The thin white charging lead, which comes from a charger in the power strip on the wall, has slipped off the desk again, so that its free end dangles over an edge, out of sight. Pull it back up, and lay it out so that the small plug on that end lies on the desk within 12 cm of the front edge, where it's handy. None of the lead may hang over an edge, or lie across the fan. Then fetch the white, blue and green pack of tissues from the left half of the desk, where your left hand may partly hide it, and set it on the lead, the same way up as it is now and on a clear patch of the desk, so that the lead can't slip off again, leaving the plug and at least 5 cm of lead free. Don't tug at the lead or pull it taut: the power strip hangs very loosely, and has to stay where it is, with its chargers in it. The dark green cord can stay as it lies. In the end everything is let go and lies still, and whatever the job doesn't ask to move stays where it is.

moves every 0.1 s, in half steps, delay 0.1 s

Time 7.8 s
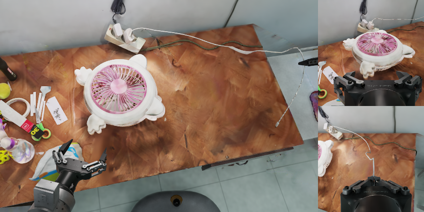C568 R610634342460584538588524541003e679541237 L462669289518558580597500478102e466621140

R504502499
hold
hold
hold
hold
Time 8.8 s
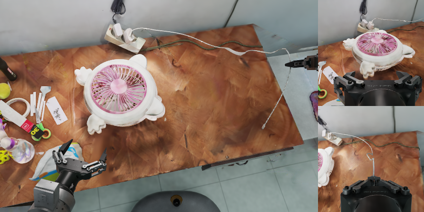C568 R601637341463583542592527528003e673534240 L462669289518558580597500478102e466621140

R435534474494516501500
R431530478496516501500
R431532478496518501500
R429532477496516501500e490526555
R429532475495516503500e499544559
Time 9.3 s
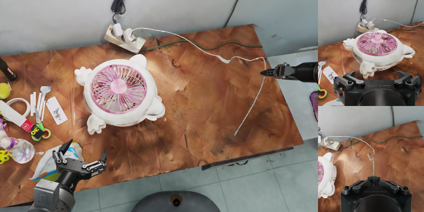C568 R585644337470584546595529509003e664529252 L462669289518558580597500478102e466621140

R425530477495518507500
R427528477495516503500
R429530477495516503500e513608573
R425530477495518507500e503614575
R425528477495518507500
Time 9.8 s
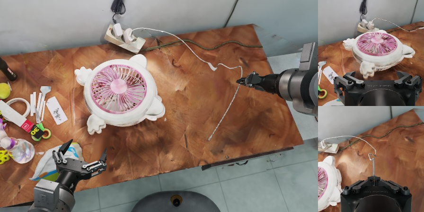C568 R569651334477585548595531490003e663546268 L462669289518558580597500478102e466621140

R426536479495520505500
R434544482493522503500e444576575
R453536487495516503500e464568551
R472544498495512505500
R487562504493514503500
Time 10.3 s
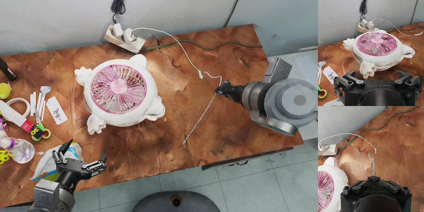C568 R555661330483586549589534471003e655566284 L462669289518558580597500478102e466621140

R506570511494514501500e502588512
R522570513496510501500e523600493
R529566510493510503500
R531562511495510503500
R534560517497508504500e526570476
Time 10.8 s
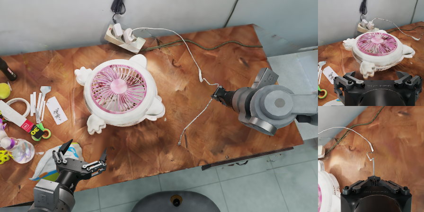C568 R559677333485587547586535462003e656582285 L462669289518558580597500478102e466621140

R540568514494510501500e528580472
R539570510492512499500
R535566511494510497500
R534566513494508497500e506552485
R533564509495508495500e505556482
